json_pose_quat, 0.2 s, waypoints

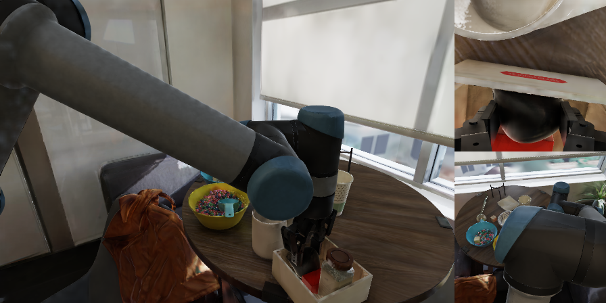R 525 -480 56, -1 0 -100, 93 -37 -1, 45. Camera 81 -611 461, 75 55 -37, 59 -81 -3
{"arm": {"position": [0.525, -0.480, 0.056], "rotation": [0.003, -0.827, -0.563, 0.001], "gripper": 0.045}}

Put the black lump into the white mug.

{"arm": {"position": [0.526, -0.480, 0.082], "rotation": [0.002, -0.826, -0.564, 0.002], "gripper": 0.005}}
